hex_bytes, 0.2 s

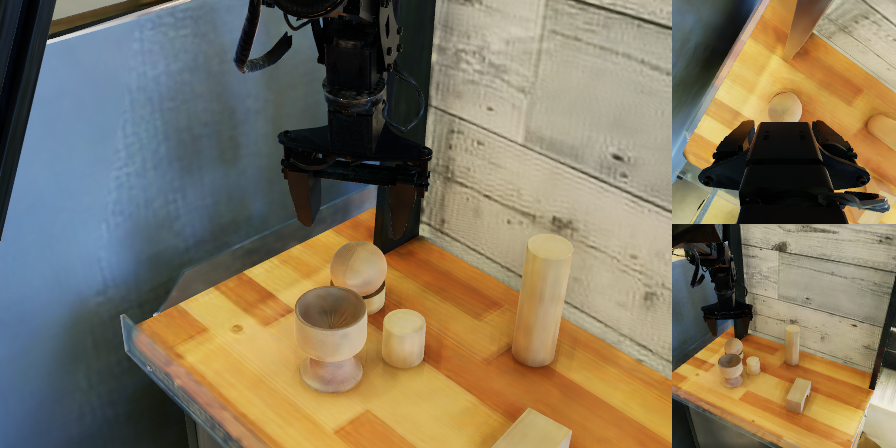R 13 330 515, 3 99 11, 97 0 -25, 55. Camera 416, 0 55 83, 100 0 0

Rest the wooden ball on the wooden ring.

80B7F5761800800800009
